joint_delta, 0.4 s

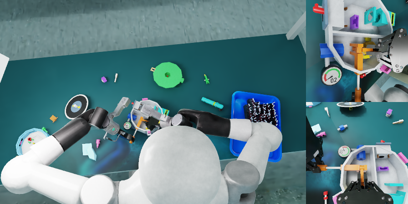R joints 54 38 -83 -116 70 41 -19, 349 71 107, 33 63 -71, 89 -46 0, 7. L joints -78 67 100 -113 -126 61 16, 260 155 104, -21 -46 -86, -40 -77 50, 14. Camera 8 51 1260, 36 -2 -93, -9 -100 -1

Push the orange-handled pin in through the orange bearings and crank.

R500500500500500500500493 L451482550512492481490486
